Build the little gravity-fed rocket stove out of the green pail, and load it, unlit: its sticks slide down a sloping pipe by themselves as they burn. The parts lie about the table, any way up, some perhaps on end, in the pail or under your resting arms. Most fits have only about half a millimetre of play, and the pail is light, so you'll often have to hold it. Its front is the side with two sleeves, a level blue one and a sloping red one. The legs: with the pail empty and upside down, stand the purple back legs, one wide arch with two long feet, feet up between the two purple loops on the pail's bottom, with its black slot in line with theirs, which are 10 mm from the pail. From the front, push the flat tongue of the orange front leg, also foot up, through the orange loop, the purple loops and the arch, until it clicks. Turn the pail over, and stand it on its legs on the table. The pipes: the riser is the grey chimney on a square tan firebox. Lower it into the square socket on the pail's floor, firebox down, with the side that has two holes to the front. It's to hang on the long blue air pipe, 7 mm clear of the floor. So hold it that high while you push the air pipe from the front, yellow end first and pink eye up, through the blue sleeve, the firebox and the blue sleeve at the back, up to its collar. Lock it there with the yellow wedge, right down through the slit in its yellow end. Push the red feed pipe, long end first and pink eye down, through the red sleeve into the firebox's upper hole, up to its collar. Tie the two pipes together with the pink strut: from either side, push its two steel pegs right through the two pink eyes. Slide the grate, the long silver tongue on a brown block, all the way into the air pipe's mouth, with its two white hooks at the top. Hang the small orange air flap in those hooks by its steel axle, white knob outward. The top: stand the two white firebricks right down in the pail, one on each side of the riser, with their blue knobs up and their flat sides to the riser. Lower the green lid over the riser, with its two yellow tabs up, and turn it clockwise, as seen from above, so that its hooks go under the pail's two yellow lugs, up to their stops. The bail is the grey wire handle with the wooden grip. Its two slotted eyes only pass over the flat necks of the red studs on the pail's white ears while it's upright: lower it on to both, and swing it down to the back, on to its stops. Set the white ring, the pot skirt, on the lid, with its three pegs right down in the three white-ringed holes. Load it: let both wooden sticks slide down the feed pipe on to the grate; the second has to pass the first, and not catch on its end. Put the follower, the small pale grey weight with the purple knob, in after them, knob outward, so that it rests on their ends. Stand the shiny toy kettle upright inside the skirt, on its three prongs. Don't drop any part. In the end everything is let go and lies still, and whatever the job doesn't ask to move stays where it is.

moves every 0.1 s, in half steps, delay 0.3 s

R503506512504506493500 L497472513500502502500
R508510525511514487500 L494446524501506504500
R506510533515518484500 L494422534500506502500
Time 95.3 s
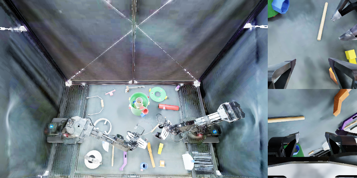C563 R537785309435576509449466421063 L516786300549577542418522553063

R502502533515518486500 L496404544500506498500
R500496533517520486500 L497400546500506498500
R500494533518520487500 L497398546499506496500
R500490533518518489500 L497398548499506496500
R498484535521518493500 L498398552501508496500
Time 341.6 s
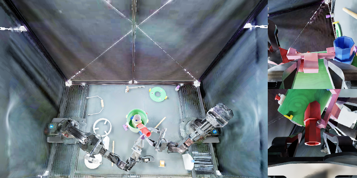C563 R518751300412515545468551420053 L516771299551491585514403481043

R498496492 L477502456
R498496492 L451502426499498502500
R498496492 L430500402496496507500
R498496492 L419466440485482522500
R501496494 L415436488474468535500
R501496494 L417406539463460536485
R499498494 L418396561457456535485
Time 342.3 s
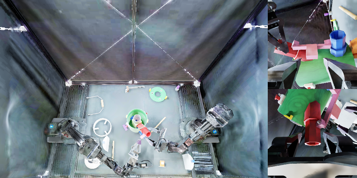C563 R517751300412515545468551420053 L506772287548495588522404483043

R518494487 L424406576452458532492
R534492479 L426416586452462530500
R566482465497500503500 L433430597448466525500
R588474458495502503500 L437442602448468521500
R570444491478516512500 L445460610449470517500
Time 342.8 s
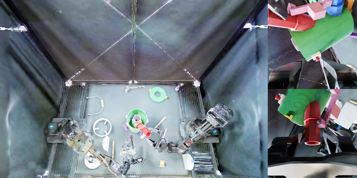C563 R518751299412514545468551420053 L492756298519528594548414516029

R540422527461526518500 L450470613448472513500
R505418569444542530509 L459488619449474509500
R490428585433548539509 L468500619448476505500
R482456595433552547506 L479516616448478498500
R482474595434552551500 L489526614447478493500
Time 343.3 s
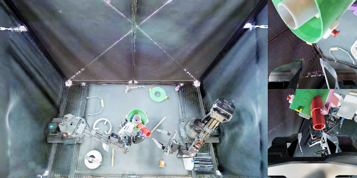C563 R530738298416515553453529417056 L481745325488565575550439561029

R481494591441550552500 L502534609449480484500
R480504585445548551500 L512540606452480479500
R483506566459538541500 L521550602456482474500
R486502551471530532500 L528562596458484473500
R488496534480520526500 L535574590462484472500
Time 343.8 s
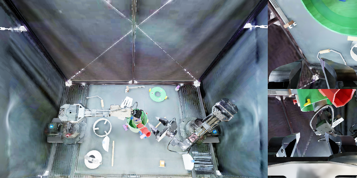C563 R526732319436518574425465444062 L478752353481589542534466588029

R489496530482518521500 L540578589466484469500
R491496523487514515500 L542578588471484464500
R494496518491510513500 L546578587472484462500
R496498509496504507500 L548578587475482459500
R497498503 L550578587479482458500
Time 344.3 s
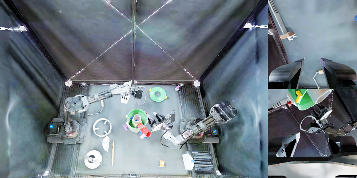C563 R524732329446520582427441467062 L484767375497599515515486598029

R496498499 L552576586485480454500
L553576588489478453500
L544562571492482461500
L536548553496484468500
L531534536498488476500
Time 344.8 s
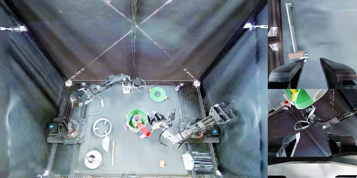C563 R524732330447520583428437470062 L491783394523597504498496600029

L529532524497492480500
L520526516496494484500
L515520511497496488500
L511510503498498492500
L509508496
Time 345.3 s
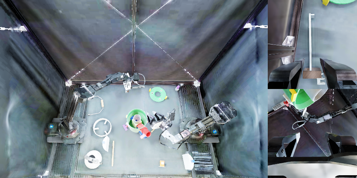C563 R524732330447520583428437470062 L497793407542591506486500599029

L510504489
L510502489
L508504490
L508504490
L508504490
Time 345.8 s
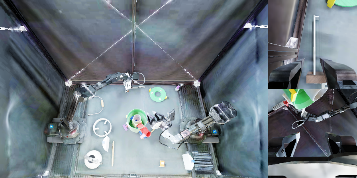C563 R524732330447520582428437469062 L498794409544590507485500599029

L508502490
L508502490
L508502490
L508502490
L508502490
L508502490
L508502490
L508502490
L508502490
L508502490
L508502490
L508502490
L508502490
L508502490
L508502490
L508502490
L508502490
L508502490
L508502490
L508502490
L508502490
L508502490
L508502490
L508502490
L508502490
L508502490
L508502490
L508502490
L508502490
L508502490
L508502490
L508502490
L508502490
L508502490
L508502490
L508502490
L508502490
L508502490
L508502490
L508502490
L508502490
L508502490
L508502490
L508502490
L508502490
L508502490
L508502490
L508502490
L518516487
L526528487
L524524488
L528518489
L532514488499502494500
L534518486499502494500
L531508484499502494500
L534506486501502494500
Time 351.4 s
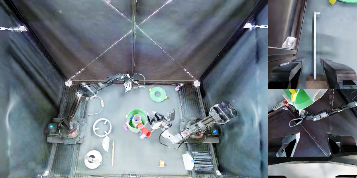C563 R524732330447520582428437469062 L499800409543590506484501599029

L536510487500502492500
L539514484500502492500
L500500500500500500500
L500500500
L500492498
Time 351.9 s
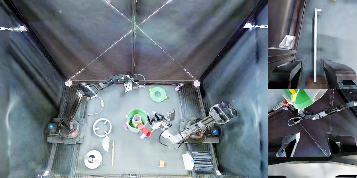C563 R524732330447520582428437469062 L498803409542591506483501599028

L505488495
L505488497
L507488496
L505488497
L506490499
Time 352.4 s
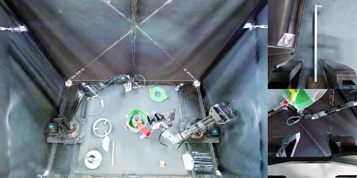C563 R524732330447520582428437469062 L498804409540591506484501599028

L502498501500500498500
L500498502
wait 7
L501496489501500498485
L503490479501500496485
L506486468502500493491
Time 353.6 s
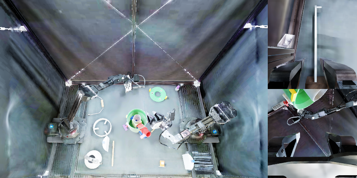C563 R524732330447520582428437469062 L498803409541591506484501599028

L512482458502502493500
L517484451503504495500
L521484443501506498500
L528486446501506498500
L529490452
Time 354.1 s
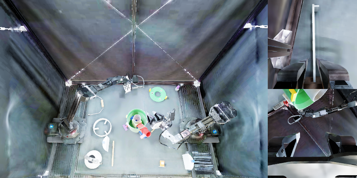C563 R524732330447520582428437469062 L497804407544590507482501598014

L531488468
L530490478
L532490486
L528492487
L528500487
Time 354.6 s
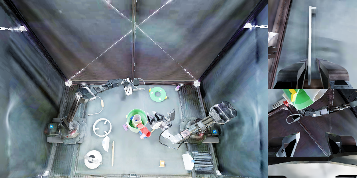C563 R524732330447520582428437469062 L499805401544589507482501598014

L530502488
L532504486
L525502484
L521500485
L519498485
